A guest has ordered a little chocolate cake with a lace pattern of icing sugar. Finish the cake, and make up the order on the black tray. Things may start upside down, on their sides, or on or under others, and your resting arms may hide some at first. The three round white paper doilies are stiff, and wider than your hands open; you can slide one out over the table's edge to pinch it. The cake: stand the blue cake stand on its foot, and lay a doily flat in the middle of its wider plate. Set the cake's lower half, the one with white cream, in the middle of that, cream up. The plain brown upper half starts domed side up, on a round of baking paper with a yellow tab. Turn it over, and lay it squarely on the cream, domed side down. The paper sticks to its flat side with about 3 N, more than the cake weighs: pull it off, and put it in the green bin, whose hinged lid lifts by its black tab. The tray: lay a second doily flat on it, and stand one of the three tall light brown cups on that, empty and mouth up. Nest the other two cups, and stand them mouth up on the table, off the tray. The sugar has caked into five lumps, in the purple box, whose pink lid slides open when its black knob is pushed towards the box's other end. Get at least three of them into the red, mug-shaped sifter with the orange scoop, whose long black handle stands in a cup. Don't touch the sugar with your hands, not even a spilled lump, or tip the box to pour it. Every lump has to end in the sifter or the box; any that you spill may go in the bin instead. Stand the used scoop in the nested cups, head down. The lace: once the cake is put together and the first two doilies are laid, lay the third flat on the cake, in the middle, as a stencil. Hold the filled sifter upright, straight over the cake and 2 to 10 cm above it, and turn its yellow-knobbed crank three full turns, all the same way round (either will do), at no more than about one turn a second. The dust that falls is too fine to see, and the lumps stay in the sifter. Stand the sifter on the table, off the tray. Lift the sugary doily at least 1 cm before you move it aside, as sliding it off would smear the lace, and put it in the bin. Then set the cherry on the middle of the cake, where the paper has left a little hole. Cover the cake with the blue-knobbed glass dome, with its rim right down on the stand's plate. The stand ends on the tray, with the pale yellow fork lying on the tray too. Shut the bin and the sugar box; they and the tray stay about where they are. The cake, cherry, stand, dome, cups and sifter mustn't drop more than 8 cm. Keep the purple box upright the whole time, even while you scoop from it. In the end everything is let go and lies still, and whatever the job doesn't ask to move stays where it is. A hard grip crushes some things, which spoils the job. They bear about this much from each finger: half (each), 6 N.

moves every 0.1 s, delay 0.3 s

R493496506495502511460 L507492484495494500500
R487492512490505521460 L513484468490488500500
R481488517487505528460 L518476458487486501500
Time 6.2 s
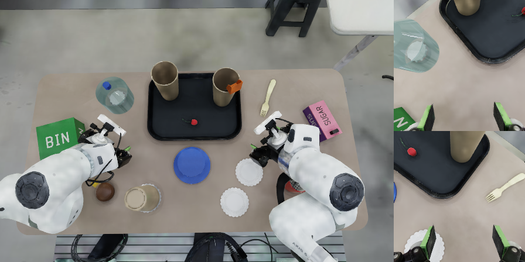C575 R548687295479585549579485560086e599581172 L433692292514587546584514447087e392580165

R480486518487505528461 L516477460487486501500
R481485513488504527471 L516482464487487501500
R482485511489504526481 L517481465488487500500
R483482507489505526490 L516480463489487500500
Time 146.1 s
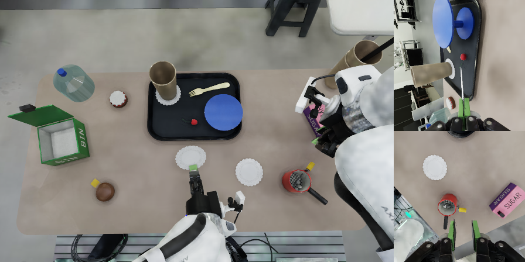C575 R573648284499600499551501586029e595581167 L499683279486553583509585447002e415585186

L536494552503501501498
L537494554503501501498
L533494546503501501498
L527496537
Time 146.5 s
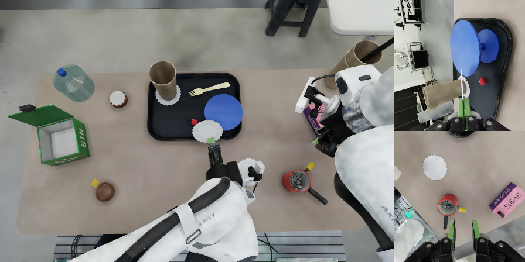C575 R573648284499600499551501586029e595581167 L511681297486550585508587451002e424591198

L514496517
L505496505
L499498497
L499498498
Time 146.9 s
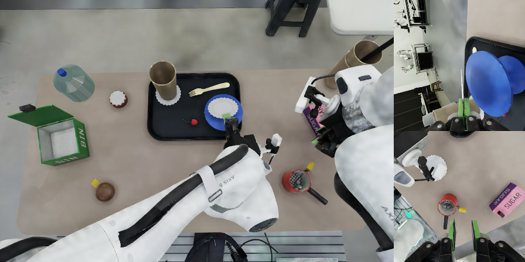C575 R573648284499600499551501586029e595581167 L521679313486547587507588453002e432599207

L499498500
hold
hold
hold
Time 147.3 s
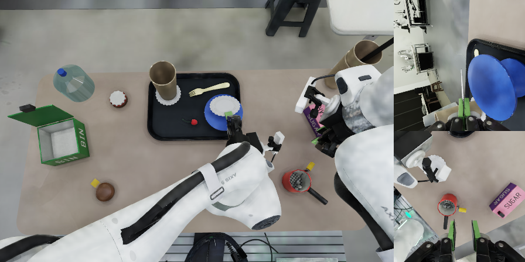C575 R573648284499600499551501586029e595581167 L521679312486547587507588453002e432600207

hold
L500510501501500500498
L501520502
L502520503
L502511502
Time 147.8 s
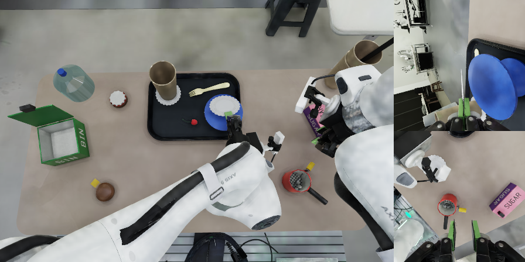C575 R573648284499600499551501586029e595581167 L521680312486548587507588453002e433601208

L502500501
hold
hold
hold
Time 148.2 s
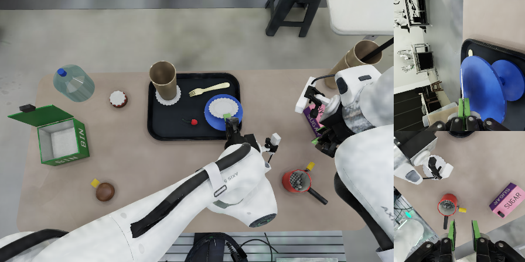C575 R573648284499600499550501586029e595581167 L521685312486547587507588453002e434602209

hold
hold
hold
hold
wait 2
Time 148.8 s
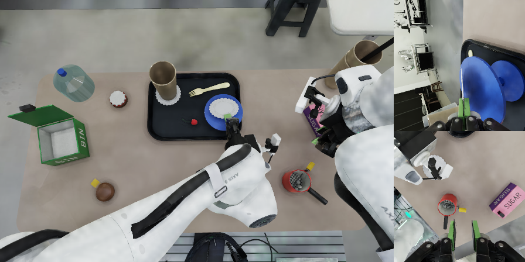C575 R573648284499600499550501586029e595581167 L521686312486547587507588454002e434602209

hold
L499510497500500499518
L499521493500500499518
L500518487500501500516
L502506485500500500507
L501487473
L498479464500498499500
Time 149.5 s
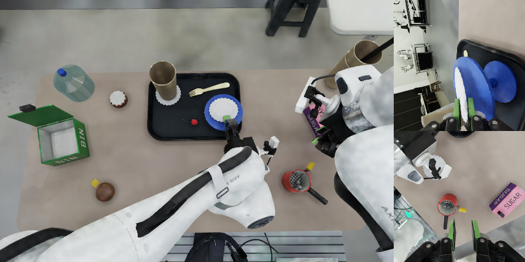C575 R573648284499600499550501586029e595581167 L521692310486547587507589454020e435602208

L476481464499486491500
L454491471499474484500
L440502491497470482500
L440503502498471481500
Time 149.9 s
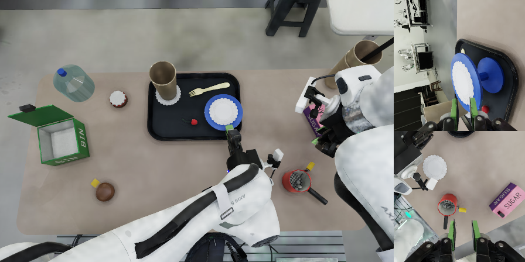C575 R573648284499600499550501586029e595581167 L520684297482547586517588455020e433598204

L439502512498471480500
L441504514498471481500
L444505515498472481500
L445506518498472481500
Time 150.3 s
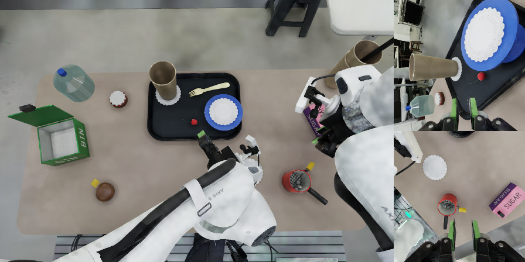C575 R573648284499600499550501586029e595581167 L494685298461557572558576471020e426593200

L446507521498471480500
L447507522497471480500
L453508523498474481500
L457508522498476483500
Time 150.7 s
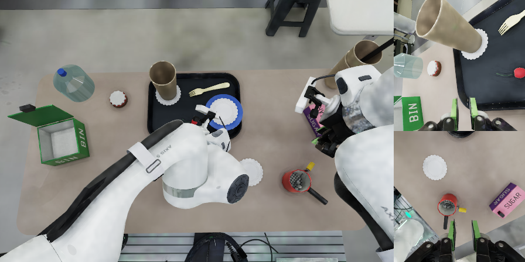C575 R573648284499600499550501586029e595581167 L471687305452570552583556502020e419591202

L457510523498474482500
L455511528498472481500
L454513533498472480500
L457515533498472480500
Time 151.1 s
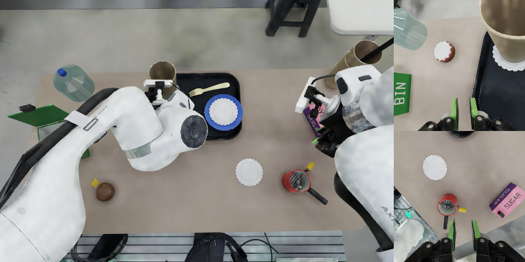C575 R573648284499600499550501586029e595581167 L451690315455584531587533536020e412591206

L464516531499473481500
L467515532499475483500
L473516528499478485500
L477514527499481486500
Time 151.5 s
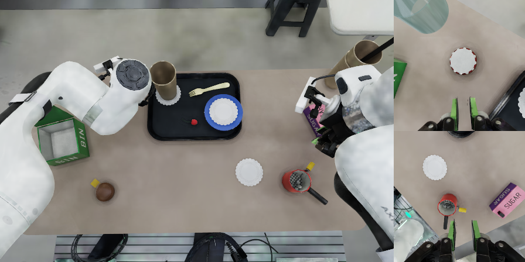C575 R573648284499600499550501586029e595581167 L429697330473596513567509574020e407594215

L489507515499490492500
L499501504499498497500
L506497497
L502498498
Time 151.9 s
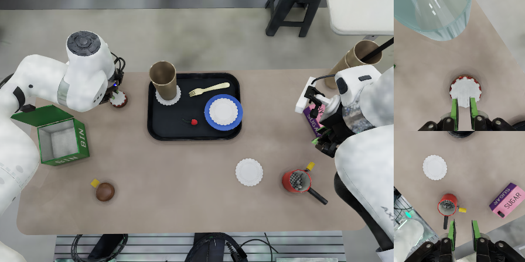C575 R573648284499600499550501586029e595581167 L420702339486599508550501586020e404598222

L497500500
hold
hold
hold
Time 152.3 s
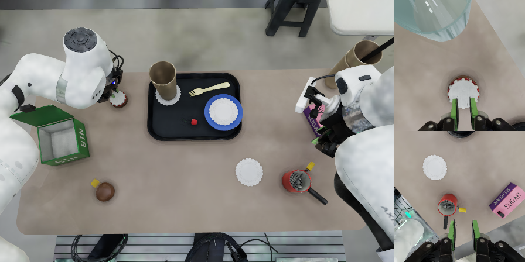C575 R573648284499600499550501586029e595581167 L421701338486599507551501586020e403599222

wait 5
L500502500500500500540
L500505500500500500540
L500507500501500500540
L500507501501500500540
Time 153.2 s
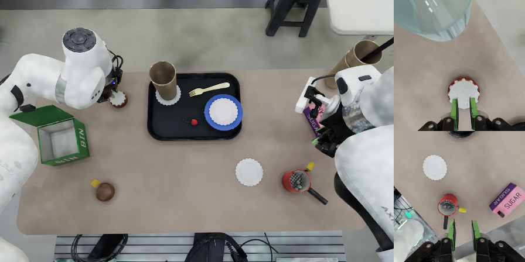C575 R573648284499600499550501586029e595581167 L422702338486599507551501586028e403599223

L500506501500500500540
L500505501500500501537
L500506502500500500528
L500506502500500500519
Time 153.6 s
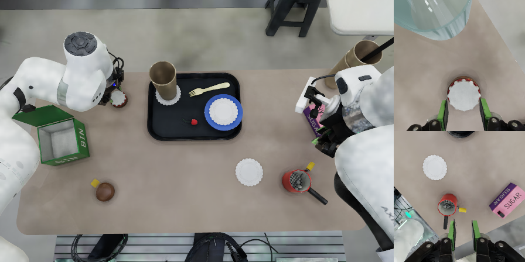C575 R573648284499600499550501586029e595581167 L422704338487599508551500586059e403599223

L500516501500499500510
L500525501
L500529501
L499524502
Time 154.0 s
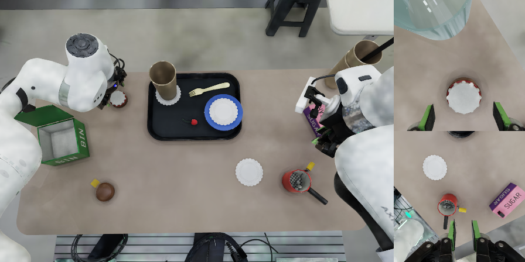C575 R573648284499600499550501586029e595581167 L422707338487599507551500586087e404600224

L499510501
L499503501
hold
hold
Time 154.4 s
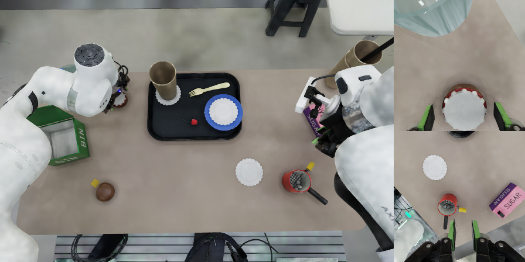C575 R573648284499600499550501586029e595581167 L422717338487599507551500586087e404603227

hold
hold
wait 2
L500499501500500501477
L500499500500500500477
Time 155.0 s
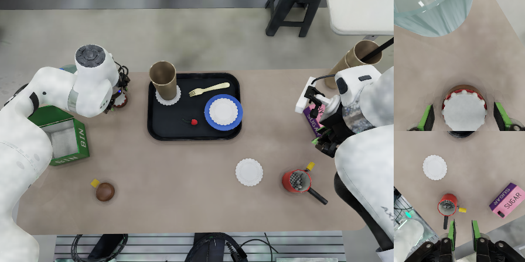C575 R573648284499600499550501586029e595581167 L422717338487599508551500586087e404603227

L501500500500500500481
L500501500500500500491
hold
hold
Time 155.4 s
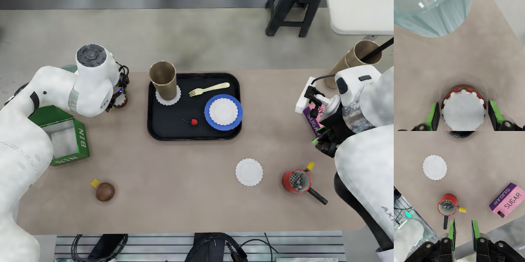C575 R573648284499600499550501586029e595581167 L422716338486599508550500586065e405603227

L500489500
L500477500
L500478499
L500490498
L501503499
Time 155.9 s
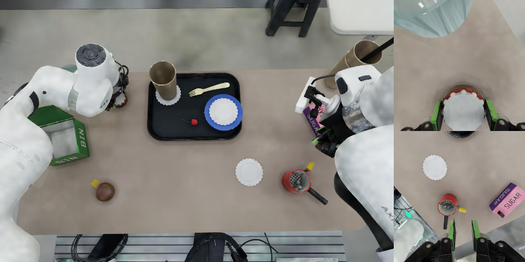C575 R573648284499600499550501586029e595581167 L422713339486599508551500586065e404602226

L501502501
L500497501
hold
hold
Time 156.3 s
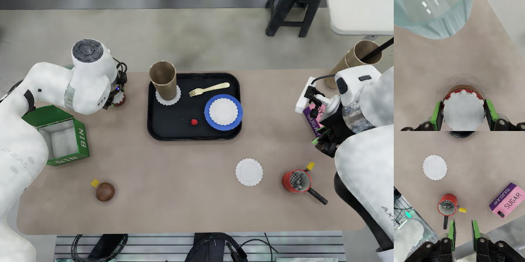C575 R573648284499600499550501586029e595581167 L422711338486599508551500586065e404601225

hold
hold
L505486488500503500500
L510471477500505500500
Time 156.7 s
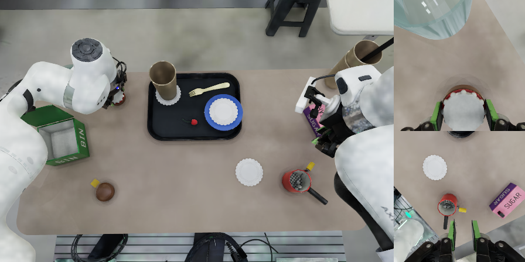C575 R573648284499600499550501586029e595581167 L422710338486599508551500586065e404599222

L524463466500507500500
L534469465500509500500
L545482471500509500500
L548484477500509500500
L550484483500508501500
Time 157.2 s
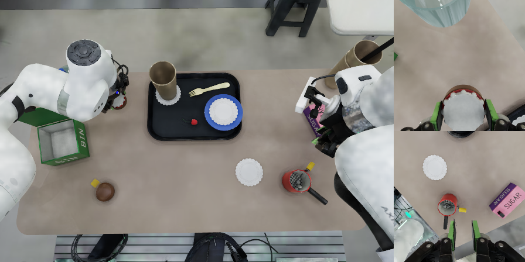C575 R573648284499600499550501586029e595581167 L433697326488599509561500579065e405593214

L552485485500508501500
L554488489500508501500
L554490491500508500500
L552492494500508501500
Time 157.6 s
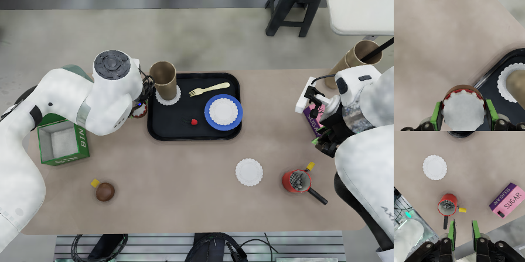C575 R573648284499600499550501586029e595581167 L452692319489599511570500572065e408591210

L550493496500508501500
L552494498500508501500
L555494500500508500500
L557496502500508500500
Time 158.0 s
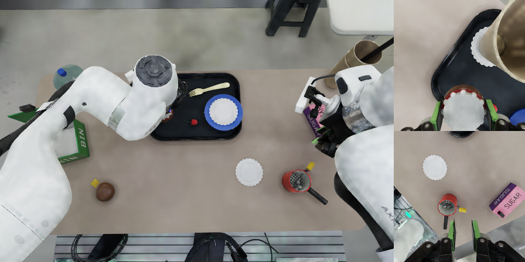C575 R573648284499600499550501586029e595581167 L477688315491599512579500561065e416595213

L557497504500508501500
L554500506500508501500
L552501508500508501500
L546502510500507501500
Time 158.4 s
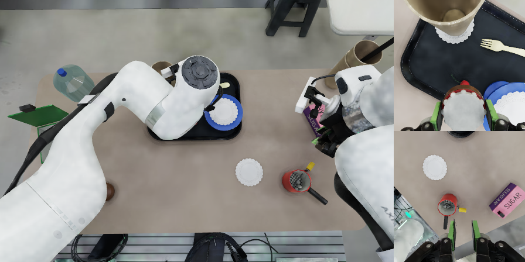C575 R573648284499600499550501586029e595581167 L501687315492599513586500550065e426605219

L542502511500506501500
L523501508500503500500
L506499504
L495497502
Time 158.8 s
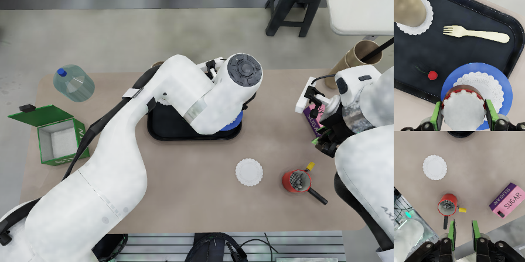C575 R573648284499600499550501586029e595581167 L519689318493599514591500542065e435617224

L499497500
L502501499
hold
hold
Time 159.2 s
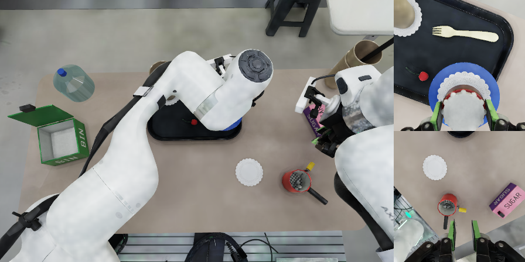C575 R573648284499600499550501586029e595581167 L519688319493599514591500541065e438622226

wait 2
L500509499
L500518498
L500519499
L499511500
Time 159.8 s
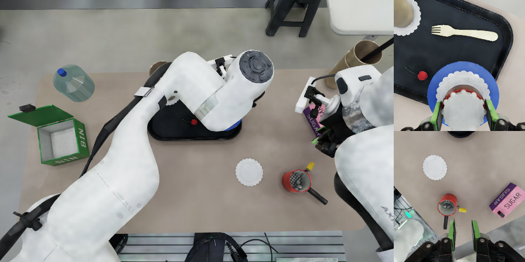C575 R573648284499600499550501586029e595581167 L520690319493599513591500542065e438622226

hold
hold
hold
hold
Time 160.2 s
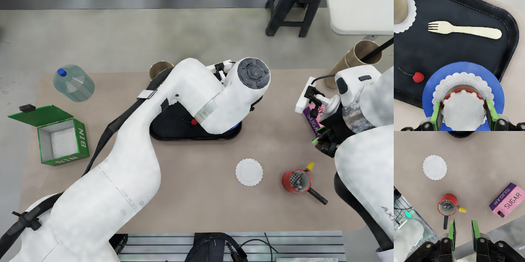C575 R573648284499600499550501586029e595581167 L520694319493599513591500542065e438622226

hold
R500499500500500500540 L500500500501500500518
R500499500500500500540 L500499500500500500518
R500499500500500500540 L500500500500500500514
R500500500500500500540 L500501500500500500505
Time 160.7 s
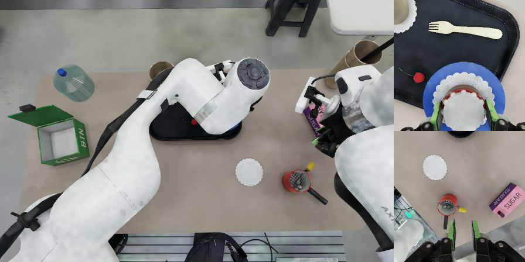C575 R573648284499600499550501586031e595581167 L520694319494599514591500542068e438621226

R480507496500501500538 L500481501
R459515492500501500530 L498460501
R444521489501501500520 L484455507502501495500
R446521491501502501511 L472469512503501490500
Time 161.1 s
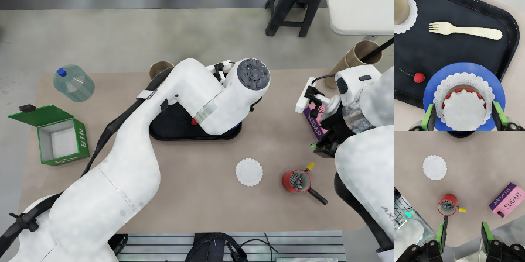C575 R568649283499600499551502586071e594581167 L520690319494599515591499542082e436618225

R445520491 L460484517503501486500
R440521490501501501500 L460482515504502486500
R440522489 L466478513505502487500
R446521490501502501500 L468480511504502488500
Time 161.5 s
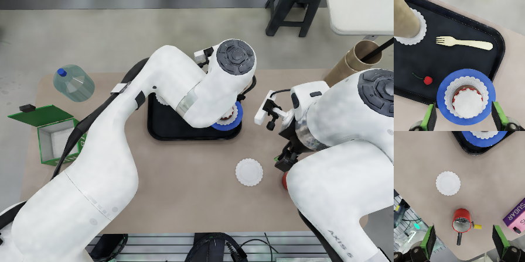C575 R545657278498600500552501585087e592581168 L508676326508598519590485541082e426607221

R447520491 L466480514504502487500
R443520491501502501500 L464478515504502486500
R442519491 L464478514504502487500
R444519491502501501500 L467479513504502487500
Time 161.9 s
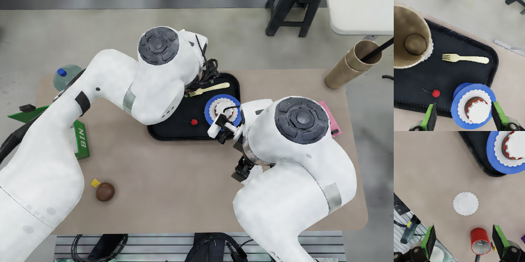C575 R521666273497600501554501584087e589581174 L493667332526593526586466537082e412596215

R445519492 L468479514505502487500
R445520492501501501500 L466479514505502486500
R445519491 L465477514505502487500
R446519492501502500500 L467477514504502487500
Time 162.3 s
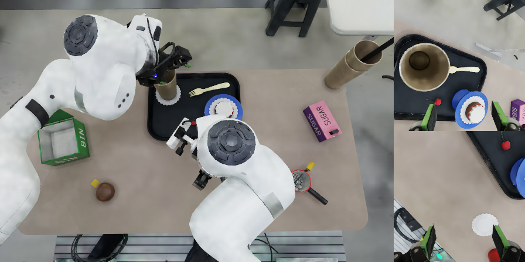C575 R498674268495600502555501584087e583583184 L478657339543585531579448533082e404591210

R447518492 L470479514504502488500
R446519492501502501500 L470480513504502488500
R446519492 L484488506502501493500
R446519492501501501500 L498496500
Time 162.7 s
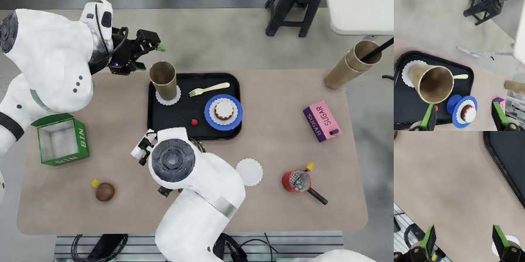C575 R479681264495600503556500583087e577587195 L465649345556575535570434529082e399589208

R446518491 L507500497
R446518492502502500500 L502500500
R446519493
R443520491
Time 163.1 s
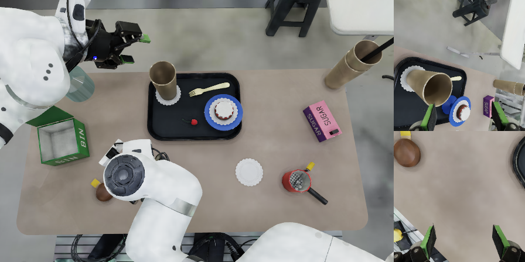C575 R454690259493600504558501582087e564597207 L461646347561570536566429527082e397588208

R442521491501501500500
R440521492501502501500
R448518492
R455515494
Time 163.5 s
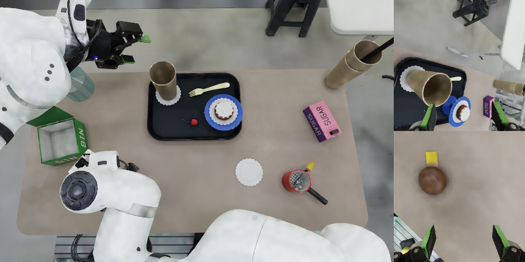C575 R434697255492600505559501581087e550609212 L461646347561571536566430527082e397588208

R477506498
R492501501
R503498502
hold
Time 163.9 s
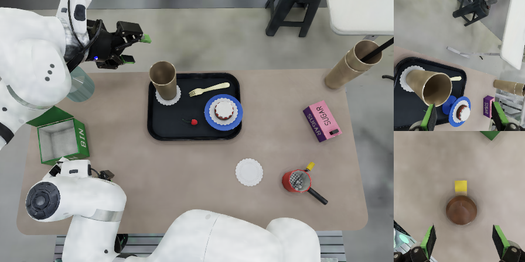C575 R416704252491599505560501580087e537624212 L461646347561571536566430527082e397588208

R500503497
R499502498
hold
hold
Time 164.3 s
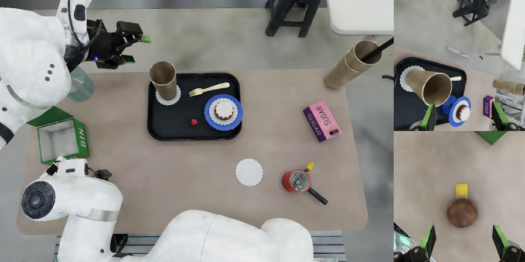C575 R417703252492600505560501580087e535626212 L461646347561571536566430527082e397588208

hold
R499519500501501500500
R499537500
R499542499
R500531501
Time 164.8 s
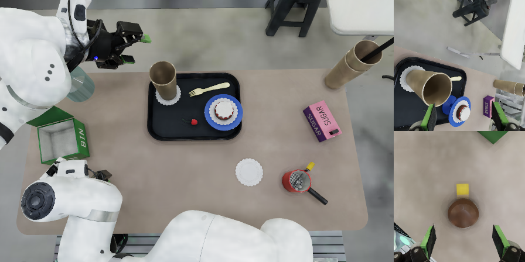C575 R416705252492600506560500580087e535627212 L461646347561571536566430527082e397588208

R501509501
hold
hold
hold
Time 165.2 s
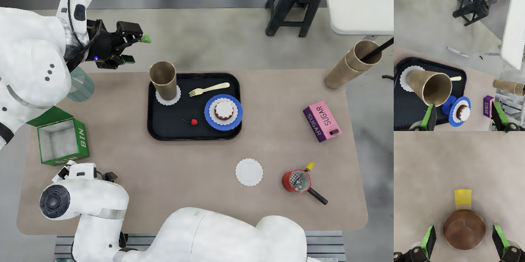C575 R416718252492599506560500580087e534630213 L461646347561571536566430527082e397588208

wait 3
R501499500500500500478
R500499500500500500478
R500500500500500500480
R500501500500500500490
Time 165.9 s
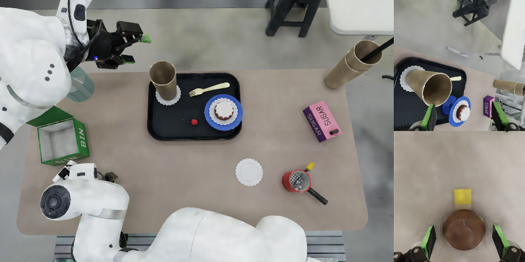C575 R416718252492599507560500580080e534630213 L461646347561571536566430527082e397588208

hold
hold
R500488500
R500476500
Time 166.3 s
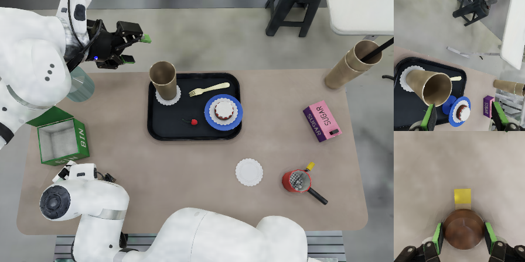C575 R416718252492599507560500580065e534628212 L461646347561571536566430527082e397588208

R500479500
R501492498
R499504499
R498502500
R499497500
